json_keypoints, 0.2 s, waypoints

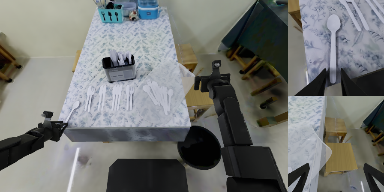R 615 -283 155, 85 -10 -52, -1 -98 17, 99. L 422 438 14, 68 -19 -71, -27 -96 0, 26. Base. Camera 218 25 652, 50 0 -86, 1 -100 0
{"right": {"points": [513.5, -270.7, 216.9, 615.9, -223.9, 144.3, 614.7, -341.5, 164.9]}, "left": {"points": [341.1, 460.7, 99.5, 416.4, 416.1, 14.2, 428.5, 460.1, 14.2]}, "base": [0.0, 0.0, 0.000]}

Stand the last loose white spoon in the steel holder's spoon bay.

{"right": {"points": [513.5, -270.8, 216.8, 615.9, -224.0, 144.1, 614.7, -341.6, 164.7]}, "left": {"points": [342.0, 460.7, 99.9, 419.0, 422.3, 14.7, 427.7, 453.7, 14.7]}}
